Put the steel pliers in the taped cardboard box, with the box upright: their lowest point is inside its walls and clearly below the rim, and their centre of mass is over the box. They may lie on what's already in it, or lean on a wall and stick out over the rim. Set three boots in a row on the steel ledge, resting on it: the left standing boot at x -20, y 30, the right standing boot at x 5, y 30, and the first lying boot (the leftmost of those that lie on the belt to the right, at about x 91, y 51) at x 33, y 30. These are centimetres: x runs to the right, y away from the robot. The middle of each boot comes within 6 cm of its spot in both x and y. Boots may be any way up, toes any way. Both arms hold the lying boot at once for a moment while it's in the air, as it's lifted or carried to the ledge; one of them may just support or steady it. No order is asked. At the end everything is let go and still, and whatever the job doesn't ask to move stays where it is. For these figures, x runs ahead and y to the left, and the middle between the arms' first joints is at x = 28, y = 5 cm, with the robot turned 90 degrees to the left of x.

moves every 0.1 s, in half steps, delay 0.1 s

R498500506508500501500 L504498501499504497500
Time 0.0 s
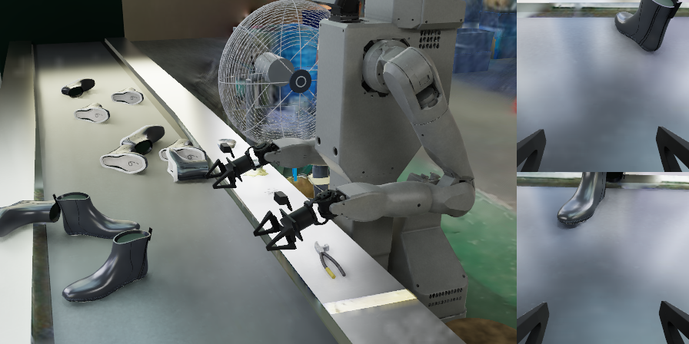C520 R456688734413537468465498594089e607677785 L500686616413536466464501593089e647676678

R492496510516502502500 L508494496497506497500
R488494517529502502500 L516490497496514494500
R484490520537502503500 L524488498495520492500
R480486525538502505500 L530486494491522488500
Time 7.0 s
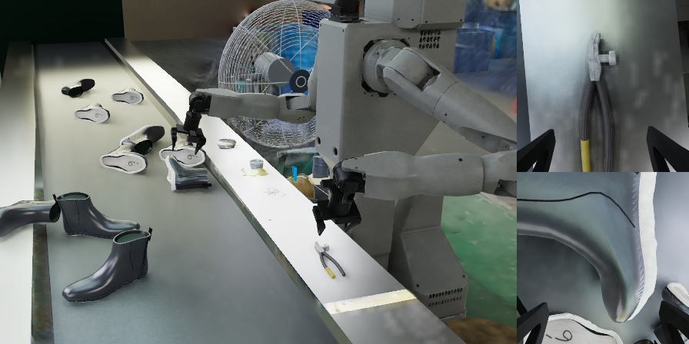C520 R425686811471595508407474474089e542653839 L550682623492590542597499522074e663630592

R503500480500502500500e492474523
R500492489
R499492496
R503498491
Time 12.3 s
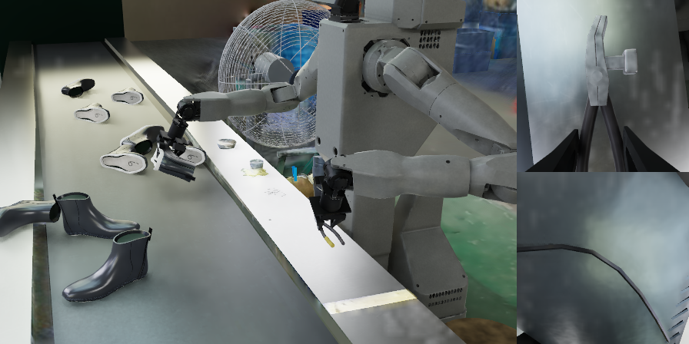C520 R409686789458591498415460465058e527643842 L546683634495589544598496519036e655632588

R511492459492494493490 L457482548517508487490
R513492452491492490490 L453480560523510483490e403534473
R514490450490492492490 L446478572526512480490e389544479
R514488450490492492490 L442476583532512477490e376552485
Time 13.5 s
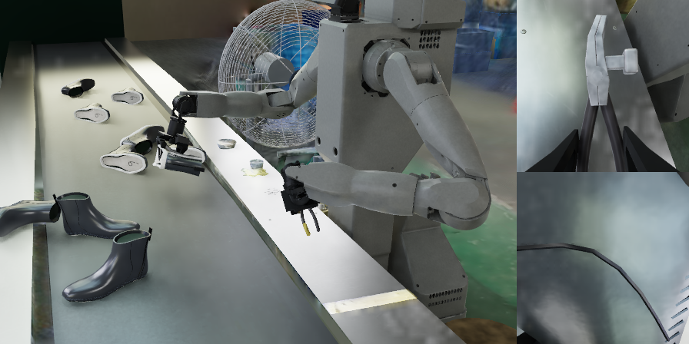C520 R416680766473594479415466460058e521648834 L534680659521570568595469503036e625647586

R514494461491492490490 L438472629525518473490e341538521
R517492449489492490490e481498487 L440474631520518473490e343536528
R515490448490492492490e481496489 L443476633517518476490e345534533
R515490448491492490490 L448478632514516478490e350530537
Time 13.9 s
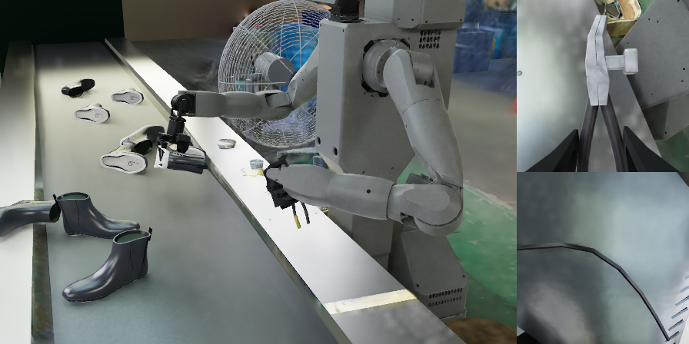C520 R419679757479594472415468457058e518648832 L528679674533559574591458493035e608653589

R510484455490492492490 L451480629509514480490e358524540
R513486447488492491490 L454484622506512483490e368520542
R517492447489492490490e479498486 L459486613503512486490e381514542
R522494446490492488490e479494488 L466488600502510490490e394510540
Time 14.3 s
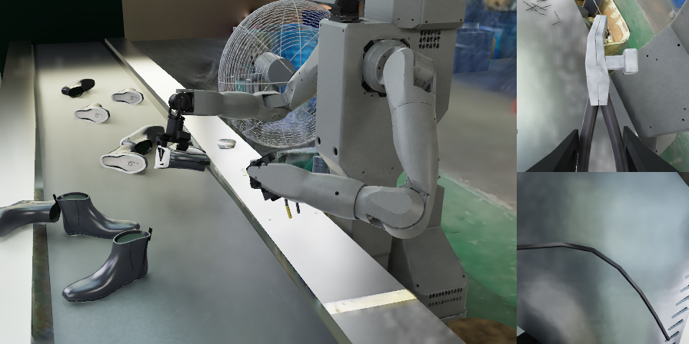C520 R420676749485593465416469455058e515649829 L523678693544551574584448486035e590657594

R516488450489492490490 L469488585500508494490
R507482458490494492490 L477490575498506493490
R512486449489492490490 L482496574498506493490e426498533
R520492444490490488490e478494484 L487496578498508493490e425492532
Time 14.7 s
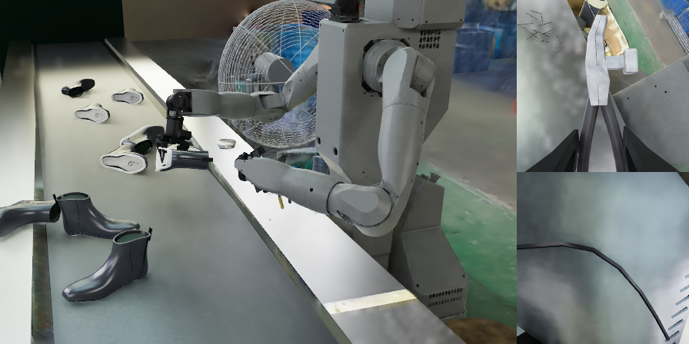C520 R422674742491591460416471454058e512649826 L518678707550550571580443483035e575659601

R520494452491492490490e479488494 L486492574498506495490
R511490470494494494490 L482492574497504497490
R499486485495498496490 L495496579498506495490e439500544
R503492486495498496490 L503502580497506497490e444498543
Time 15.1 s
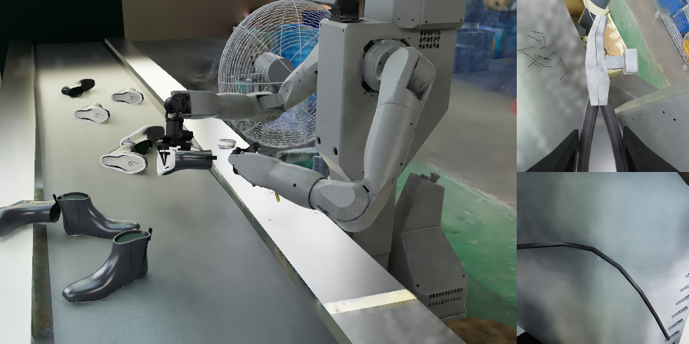C520 R425673733498589455418473450058e509648824 L516679723554549568577439483035e562659609

R508500490e491486507 L502496575497504497490
R507502492e491482512 L499494574497502497490
R505498498 L512500579497502497490
R499492502 L516500578496502501490
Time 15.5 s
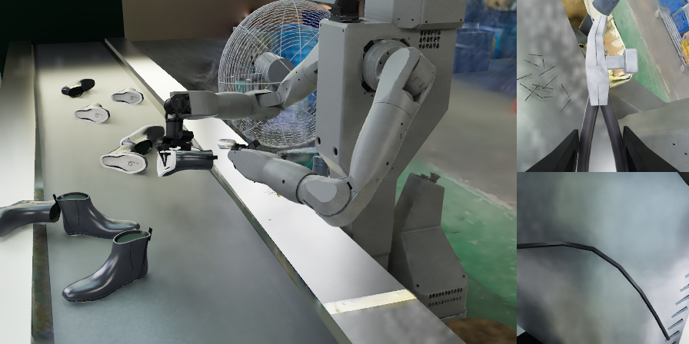C520 R426673731499589453418473450058e508646825 L517681738556551565575436485035e553659617

R501496496 L511496570
R504502495 L508494567496502505490
R506504496e492484510 L521500571495500502490e436464530
R503502499e493482512 L530502570495502502490e441466534
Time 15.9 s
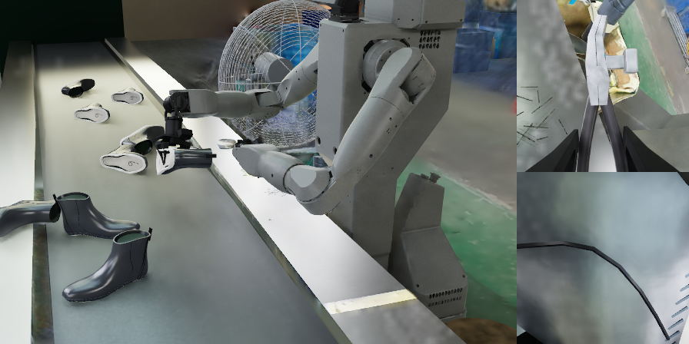C520 R426672731500588453418473450058e507646825 L521684752555554563576436489035e542654622

R497496503 L523496570498500506490
R494494504 L523496572498500506490
L534502572497500503490e460484547
R505504498 L538504571497500503490e460482551
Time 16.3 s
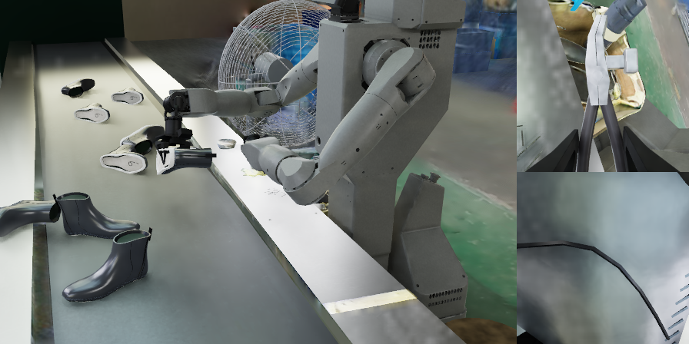C520 R426672731499588453418473450058e507644826 L526686765552559562578438493036e534650629

L529498572496500505490
Re495486509 L525496573498500506490
Re495484509 L532502571497500503490
R497496501 L534502564497500501490e478494554
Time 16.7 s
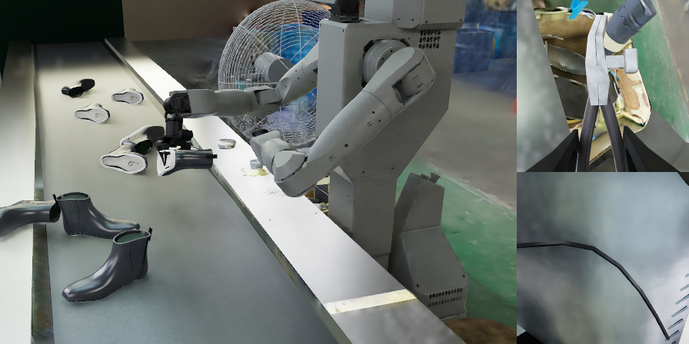C520 R426673731500588453418473450058e507643827 L531688777549564560581441498036e529649639

R497496501 L530502553499500502490e479492546
L520496545501500503490
L508496537
L506496524500500500490
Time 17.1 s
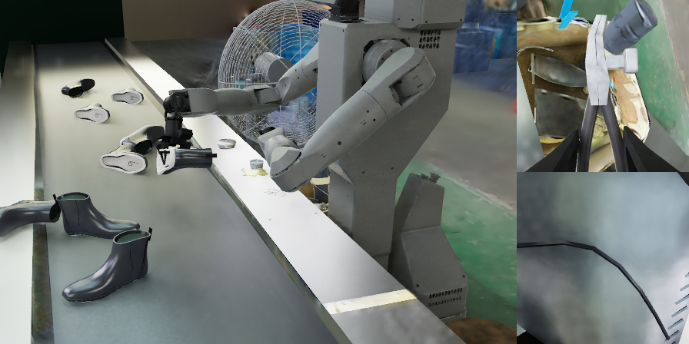C520 R426672731500588453418473450058e506642827 L536690785548566559581442499036e526649646

L508496520e477478517
L511496521500500500490e473472516
L503496520
Re494490504 L500490523
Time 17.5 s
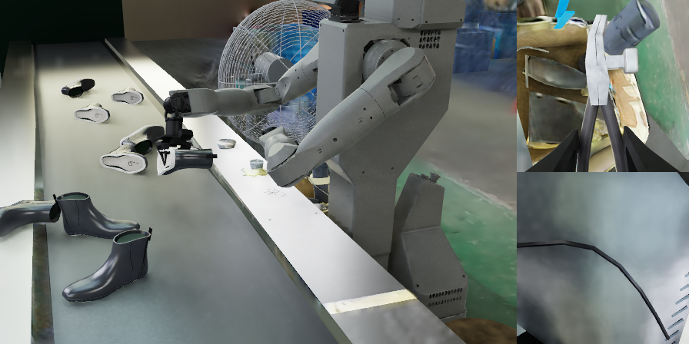C520 R426672731500588453418473450058e506642828 L538691789547567557581442501036e524647650

Re494490504 L505494521502498501490
L507496522e489488519
R497498501 L510496519e484484515
L505492515
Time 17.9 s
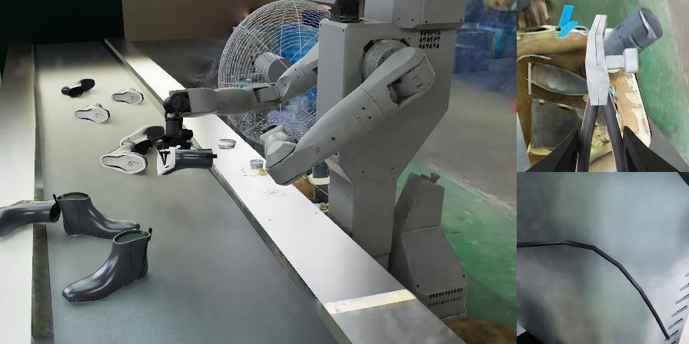C520 R426672731500588453418473450058e506641828 L539691791546567558582442502036e523646652

L494490511
L495494507
L500494506
L500494506
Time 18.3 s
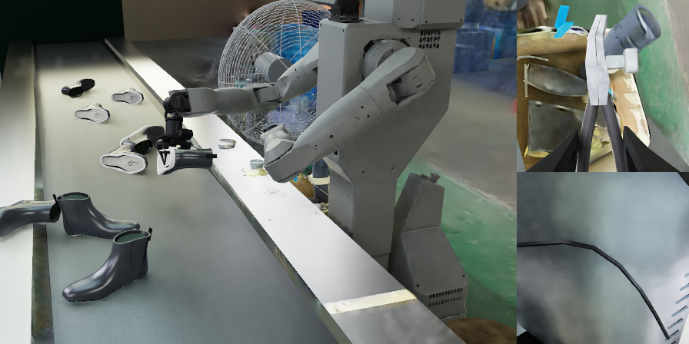C520 R426672731500588453418473450058e506641828 L539691792546567558582443501036e522645653

L500496506
L501496504
hold
hold
